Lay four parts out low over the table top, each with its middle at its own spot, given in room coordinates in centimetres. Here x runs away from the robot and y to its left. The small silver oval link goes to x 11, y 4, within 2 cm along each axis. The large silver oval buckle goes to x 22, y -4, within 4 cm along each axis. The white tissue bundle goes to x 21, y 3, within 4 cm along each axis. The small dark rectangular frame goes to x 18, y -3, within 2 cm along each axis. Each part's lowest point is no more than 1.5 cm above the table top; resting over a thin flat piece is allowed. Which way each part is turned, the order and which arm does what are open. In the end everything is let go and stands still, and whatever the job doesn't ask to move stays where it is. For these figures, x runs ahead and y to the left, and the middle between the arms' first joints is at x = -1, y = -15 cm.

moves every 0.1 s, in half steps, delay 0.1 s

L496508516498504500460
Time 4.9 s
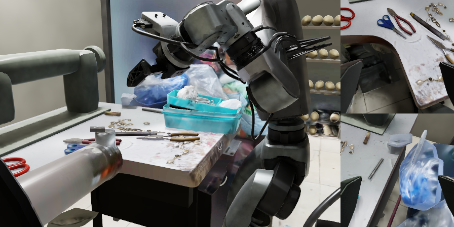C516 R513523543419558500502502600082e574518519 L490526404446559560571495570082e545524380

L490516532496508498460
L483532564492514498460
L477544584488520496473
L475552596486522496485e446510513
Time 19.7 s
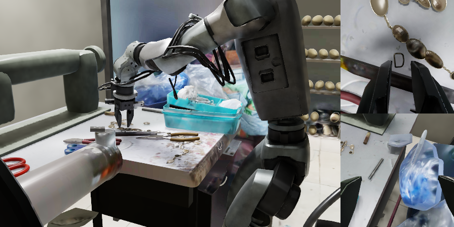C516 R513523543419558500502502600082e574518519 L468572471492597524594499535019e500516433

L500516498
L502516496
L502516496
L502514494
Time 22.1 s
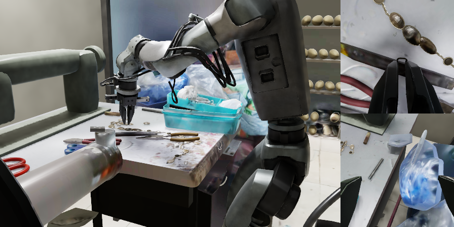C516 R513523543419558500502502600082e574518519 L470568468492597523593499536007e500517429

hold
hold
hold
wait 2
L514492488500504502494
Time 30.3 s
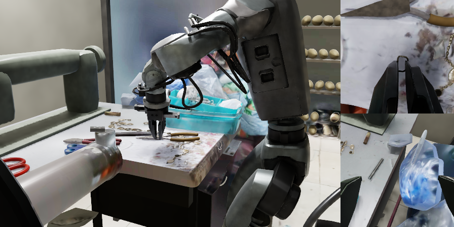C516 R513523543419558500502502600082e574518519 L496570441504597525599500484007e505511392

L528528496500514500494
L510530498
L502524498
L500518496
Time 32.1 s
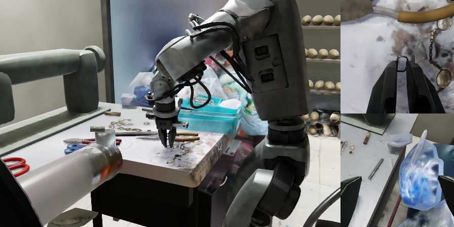C516 R513523543419558500502502600082e574518519 L501575441508597524597499475013e506512392

hold
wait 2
L498490500
L498478500
L502456496
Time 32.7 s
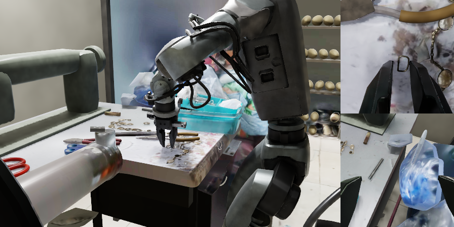C516 R513523543419558500502502600082e574518519 L501575441507597524597499475017e506512392

L506438498
L510442476508500496500
L513452456514500494500
L513462448520500492500
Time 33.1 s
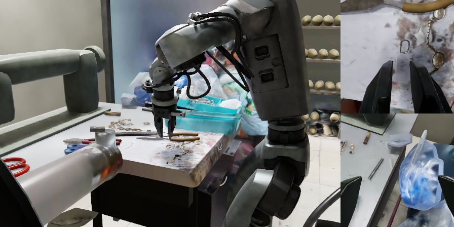C516 R513523543419558500502502600082e574518519 L500567435505597524597501478017e507505388

L512464464526502494500
L508470468526502494500
L504474470524500496500
L502476466524498496500
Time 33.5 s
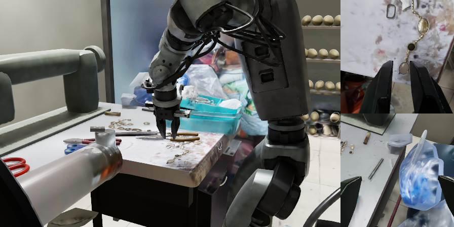C516 R513523543419558500502502600082e574518519 L501563424508594532598499479017e515488380

L507480456524498494500
L507480448524496494500
L507480440522496494500
L509478430520494494500
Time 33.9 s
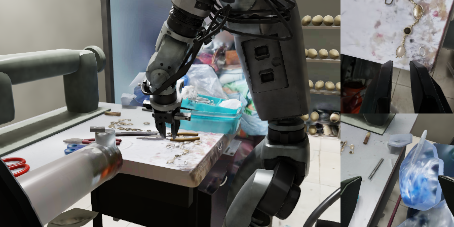C516 R513523543419558500502502600082e574518519 L502560415509590544598500480017e517479382

L509478422520494494500
L507480426518494494500
L505482432514496494500
L505486450510496496500
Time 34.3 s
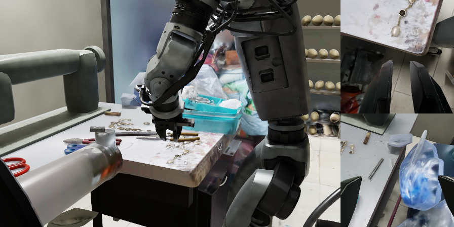C516 R513523543419558500502502600082e574518519 L502557404509583555598500483017e518479381

L502488460506496498500
L502492476
L502496484
L504498490
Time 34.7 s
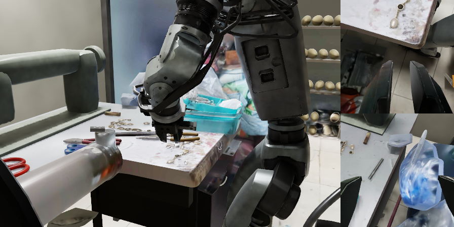C516 R513523543419558500502502600082e574518519 L502555399509580559599501484017e518482380

L504500490
L504500492
L502498492
L502498494
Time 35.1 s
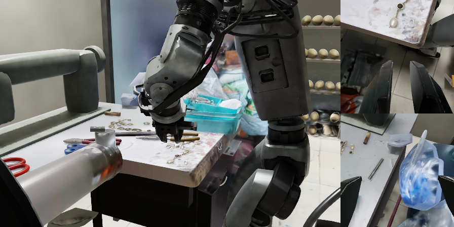C516 R513523543419558500502502600082e574518519 L503555398509580559599500484017e518482380

L500498494
hold
hold
hold
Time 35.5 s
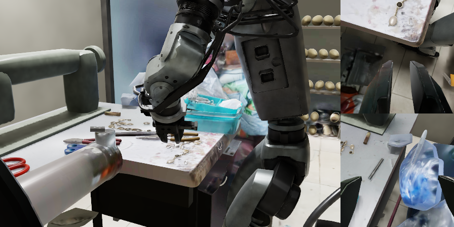C516 R513523543419558500502502600082e574518519 L503555398509581558599499485017e518482380

hold
R506504490502490498460
R512510480504482496460
R520518460510464492460
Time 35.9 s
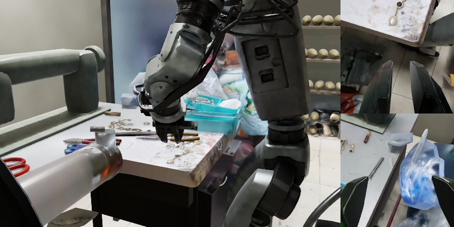C516 R514524542419559499499501600058e576518519 L503555398510581558599499485017e518482380

R527520444514450490472
R531524432516440488484e558484499
R531524426516438488495e558478499
R525522424514438490500
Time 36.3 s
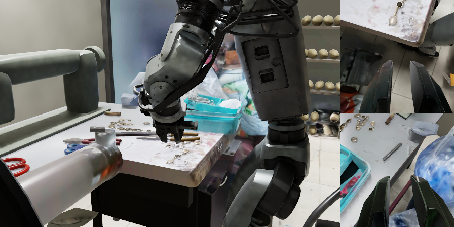C516 R520529533428567481471496596021e583518518 L503555398510581558599499485017e518482380

R519522426514438490500
R521522432514438488500
R523526434514438486500e518468510
R523528432514440486500e516462514
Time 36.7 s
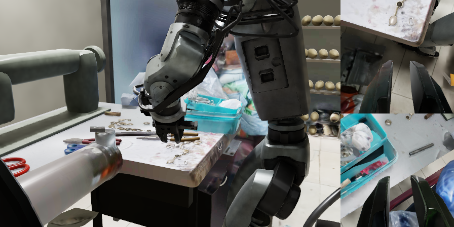C516 R524533521443574464438491578021e588514519 L503555398510581558599499485017e518482380

R521530428512440486500
R519528426510440488500
R521528428512440486500
R521528434514440486500e480464520
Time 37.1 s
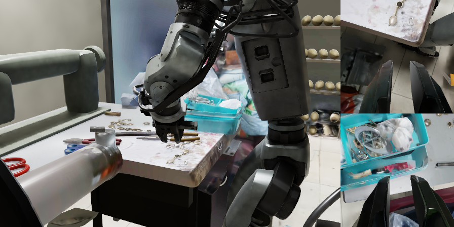C516 R528538509465581453414492550021e588509521 L503555398510581558599499485017e518482380

R521530442516442486500e472460524
R519528444510446486500
R517528440506450486500
R513528444508460486500
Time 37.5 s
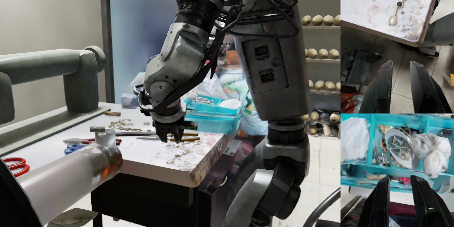C516 R530542499488587453401495516021e583504525 L503555398510581558599499485017e518482380

R507528446508470488500e450496509
R502522460506480490500e458490508
R502518472504486492500
R504512484500494494500
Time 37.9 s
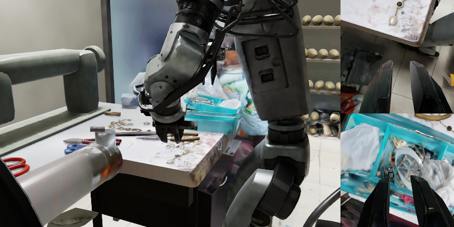C516 R531545491501590457400500497021e574504526 L503555398510581558599499485017e518482380

R502506492
hold
hold
R496500502
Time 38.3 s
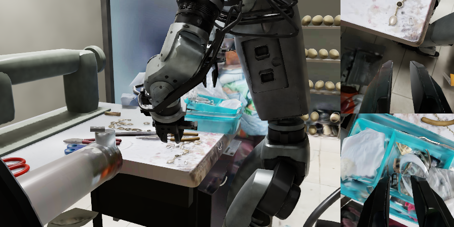C516 R532546489505590457400502494021e573504526 L503555398510581558599499485017e518482380

R496500502
R496500502
hold
R494508506504488502500
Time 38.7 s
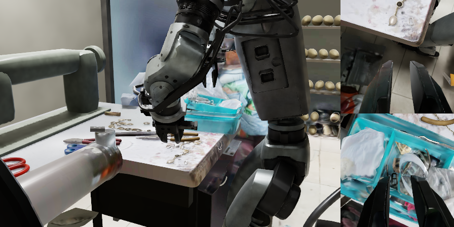C516 R531546489504590457400502495021e573504526 L503555398510581558599499485017e518482380

R490518510508474502500
R490526514512464502500
R494528516514462500500e470488502
R496528516514460500500e470482504
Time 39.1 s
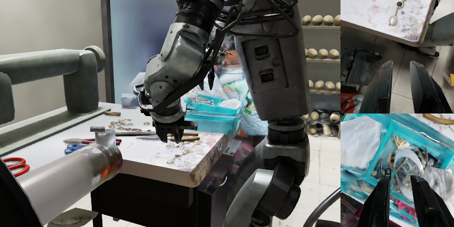C516 R529549490507592461401500483021e570505526 L503555398510581558599499485017e518482380

R498530514514460500500
R502534508508474498500
R502532504504488498500
R502524502e492488502
